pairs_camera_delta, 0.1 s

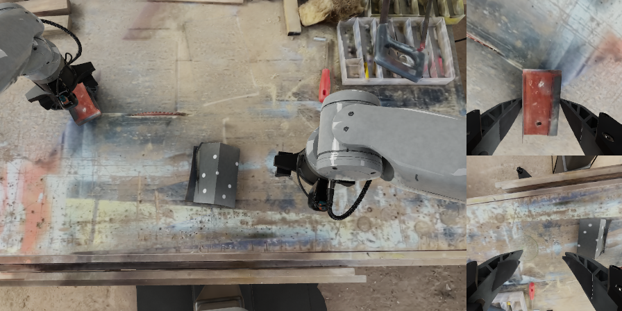R 144 35 702, -1 25 97, -99 -14 2, 78. L -366 -134 863, -1 25 97, -86 49 -14, 62. Camera 839, 2 -25 -97

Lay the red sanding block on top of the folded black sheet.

R: rotation rx=-0.1 ry=+0.1 rz=+0.1 grip=+1 | L: position x=+0 y=-4 z=-15 rotation rx=+0.1 ry=+0.1 rz=-0.3 grip=-41
